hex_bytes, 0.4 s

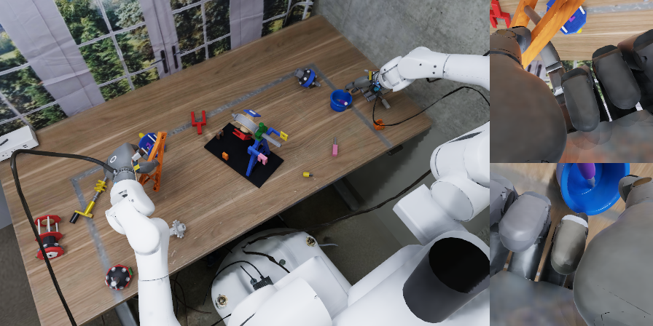R 387 1000 871, -59 81 3, -75 -54 -38, 40, tips -61 -130 237, -60 -181 238, -24 -130 145, -1 -129 144, 15 -131 138. L -266 876 511, 32 88 36, -85 10 52, 10, tips -51 158 218, -51 177 218, -26 152 124, -7 162 127, 13 158 114. Camera 1093, 0 87 50, 100 0 0

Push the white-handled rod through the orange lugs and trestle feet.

86B6176D69437BB84C95880080080080080080080080080080080080080080080062279D91A82463C837FFF800800800800800800800800800800800800800800800
